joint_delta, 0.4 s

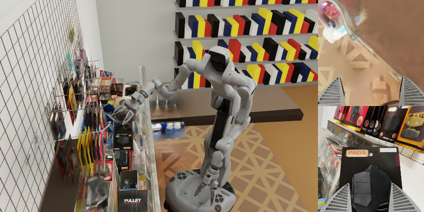R joints -55 -28 16 -143 12 -60 12, 648 -323 365, 97 5 -23, 13 -94 33, 78. L joints 69 -1 -1 -102 1 54 1, 437 241 -181, 49 3 -87, 3 -100 -2, 119. Base. Camera 1580 790 1446, -63 -53 -56, -64 77 0

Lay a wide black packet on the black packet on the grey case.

R519341503665540542683493 B500500500
